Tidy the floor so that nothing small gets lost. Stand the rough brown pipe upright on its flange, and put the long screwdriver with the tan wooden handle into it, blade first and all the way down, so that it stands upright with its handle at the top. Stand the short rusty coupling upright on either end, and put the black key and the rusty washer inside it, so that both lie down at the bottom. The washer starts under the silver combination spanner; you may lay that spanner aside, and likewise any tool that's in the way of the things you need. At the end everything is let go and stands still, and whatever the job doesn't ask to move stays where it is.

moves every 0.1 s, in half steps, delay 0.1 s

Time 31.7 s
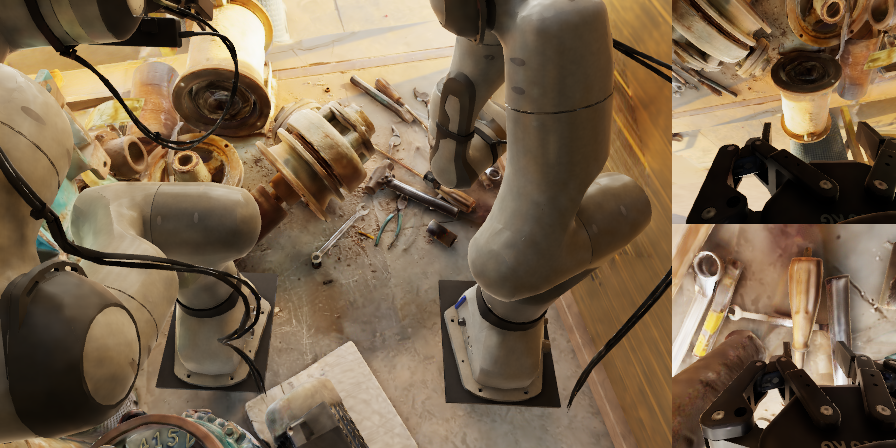C560 R562745421510599509435514425049e552581377 L432630423503588548400499509088e431586272

R505516503
R507516504503500502500
R501510506
R501506503
hold
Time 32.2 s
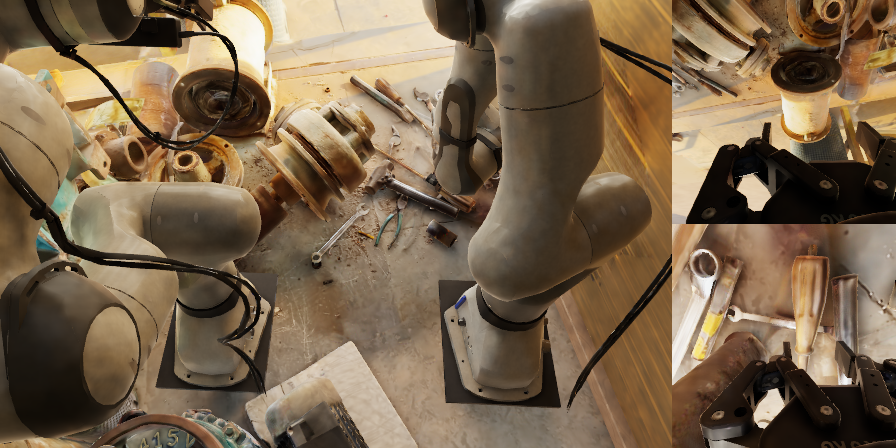C560 R562748421508599512435514425049e551585381 L432630423503588548400499509088e431586272

hold
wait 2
R503528502
R507554504
R503550507
R500538507
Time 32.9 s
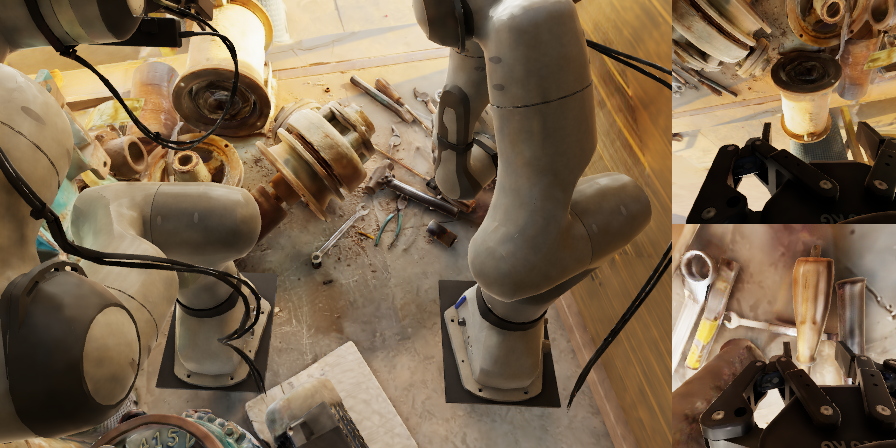C560 R564755421508599511435514425049e549590384 L432630423503588548400499509088e431586272

R501524506
R503526502
R501524503
R498510499501500503460
R498500499501500503460
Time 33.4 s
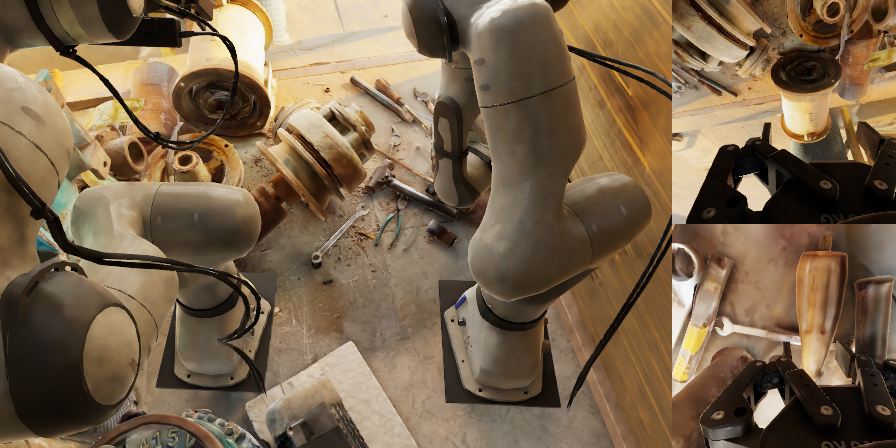C560 R564761422508599512435514425049e547598389 L432630423503588548400499509088e431586272

R498500499499500502460
R498500499500500500461
R498500499500500500467
R498500499500500500467
R498500499500500500467
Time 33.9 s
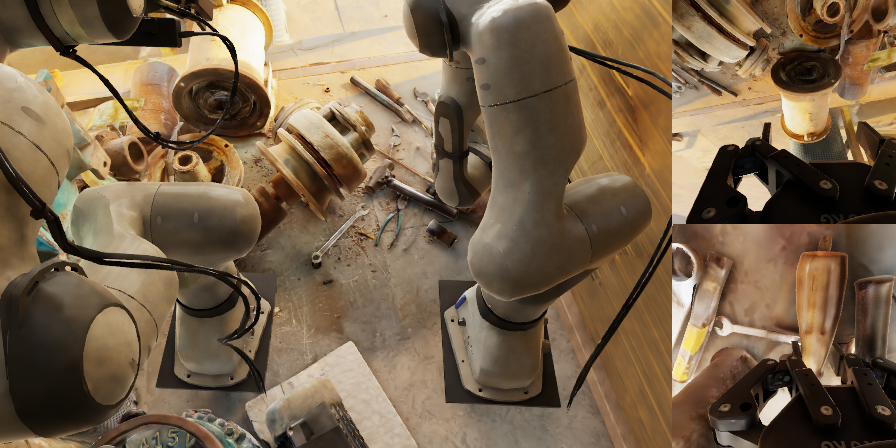C560 R564761422508599512435514425033e547597389 L432630423503588548400499509088e431586272

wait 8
R498486499
R497474498
R497460498
R501456498
R503472499
R503490499
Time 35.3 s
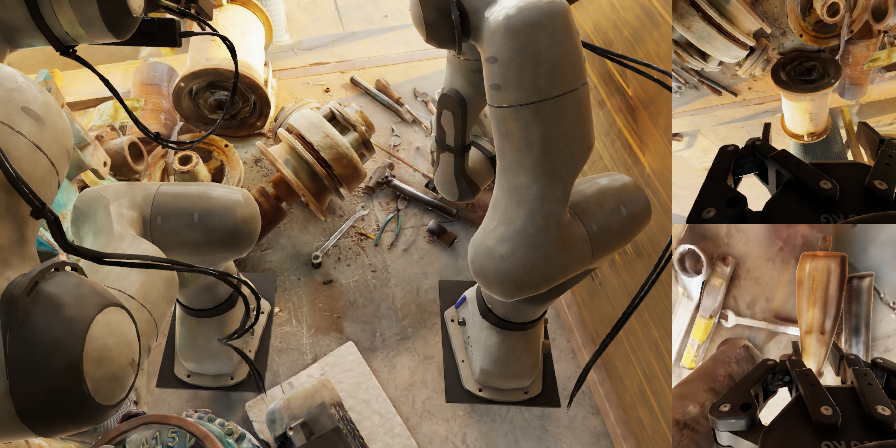C560 R563754422507599512435514426033e549591385 L432630423503588548400499509088e431586272

R503502502
R502502504
R501498506
R502498504
R503498502
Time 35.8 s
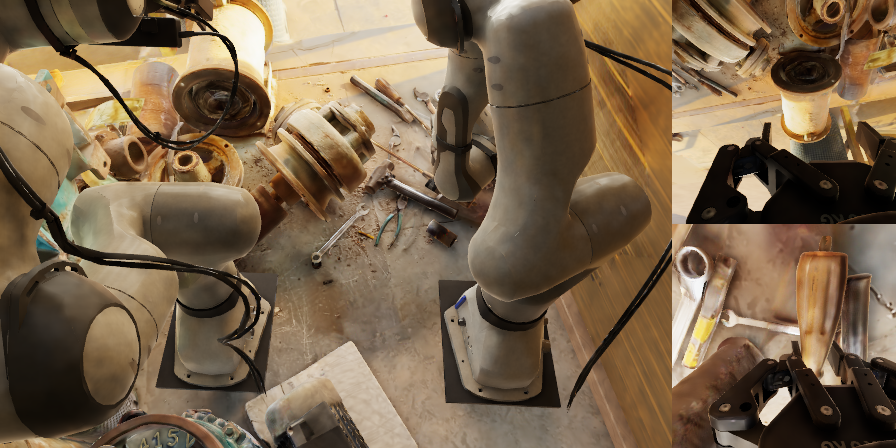C560 R563753421508599512435514425033e549590384 L432630423503588548400499509088e431586272

hold
hold
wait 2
R498478499496500495490
R496458495492498490490
R492422495484498478490
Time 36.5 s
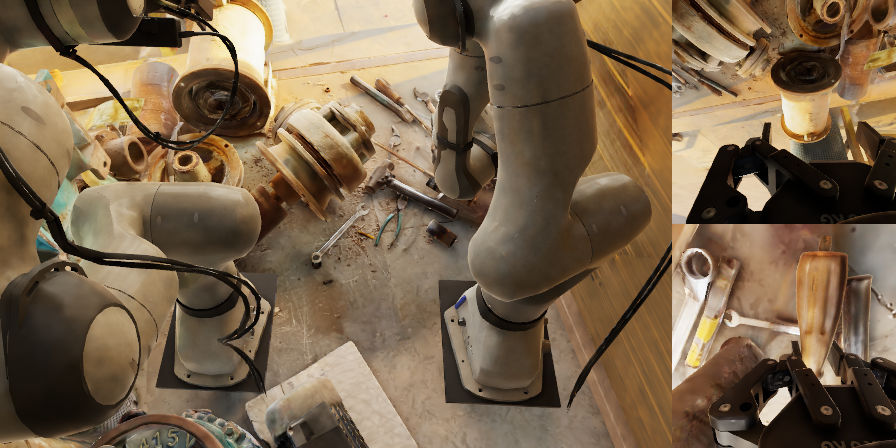C560 R563751422509599511435514425033e550587382 L432630423503588548400499509088e431586272

R489404495479498470490
R489390502475498465490
R490388508477500466490
R497388512477500466490
R496386517477498469490
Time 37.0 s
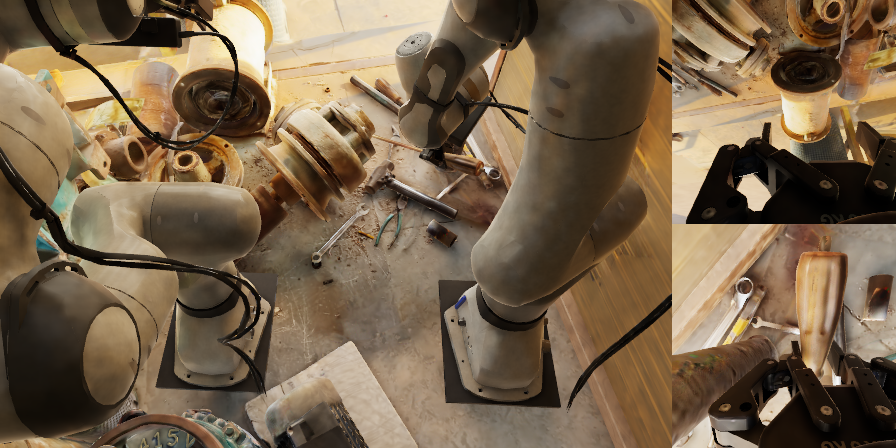C560 R562725422535593493441517421033e554569361 L432630423503588548400499509088e431586272

R498384518476498470490
R501384520478500472490
R502384523480500473490
R501384524480500475490
R505384525479502477490
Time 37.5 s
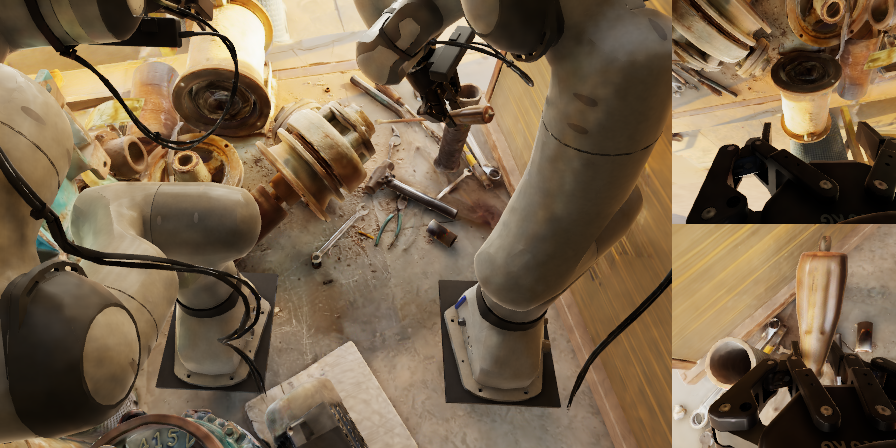C560 R563695428558578478447516417033e554566355 L432630423503588548400499509088e431586272

R507384526479502477490
R508386529477502476490
R507386530479500477490
R510386533479502477490
R513386532479502477490
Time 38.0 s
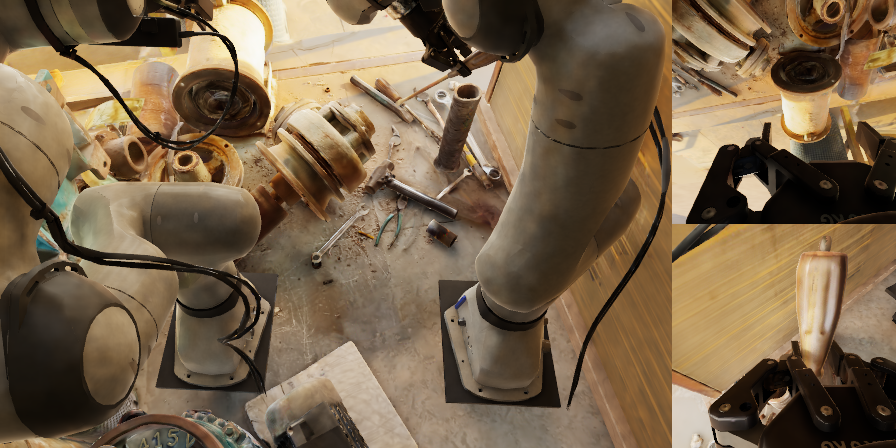C560 R566665435572560465449512415033e549569358 L432630423503588548400499509088e431586272

R514386533476502475490
R513388535476502475490
R513390535474504474490
R515392536472504473490
R511414531471504472490
